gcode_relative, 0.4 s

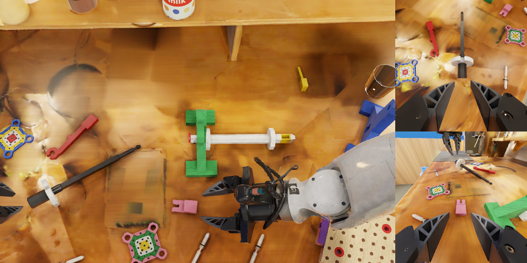R 263 5 33, 10 85 -52, 99 -12 0, 45. L 275 397 85, 18 -32 -93, -84 -54 2, 43. Camera 94 39 784, 42 -1 -91, -4 -100 0

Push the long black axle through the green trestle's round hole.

T1 G91 G1 X-0.7 Y-6.3 Z4.2 A0.0 B0.0 C0.0 S45.9
T2 G91 G1 X0.2 Y0.3 Z-0.1 A0.0 B0.0 C0.0 S42.7
